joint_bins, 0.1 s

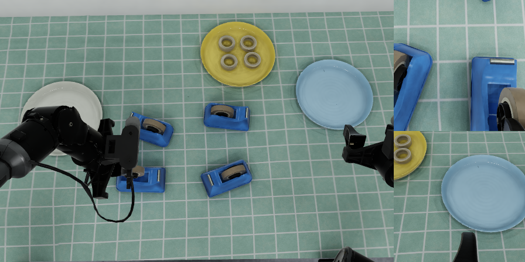R joints -31 52 -26 47 33 -65, 246 -342 184, 77 -1 -63, -1 -100 0, 72. L joints -24 83 -48 -29 52 85, 211 113 104, 0 -40 -91, -100 4 -1, 12. Camera -1 0 858, 35 -3 -93, -3 -100 3

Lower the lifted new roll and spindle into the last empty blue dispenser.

128 128 128 128 128 128 184 129 130 130 127 126 131 0
